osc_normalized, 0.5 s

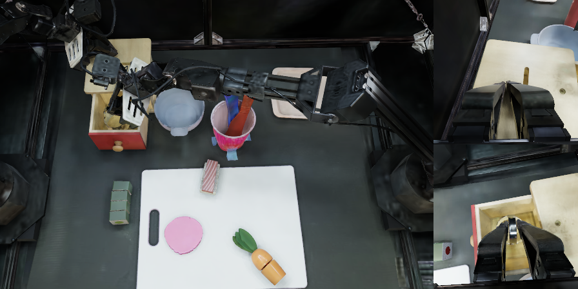R 182 220 107, 8 72 -69, 99 -11 0, 12. L 325 226 122, 14 -70 -70, -98 -18 -1, 0. Camera -279 8 909, 41 -2 -91, -3 -100 1

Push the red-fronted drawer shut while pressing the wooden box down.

[0.000, 0.001, -0.004, 0.011, 0.001, 0.007, 1.00, 0.005, -0.001, 0.002, 0.000, 0.000, 0.000, 1.00]
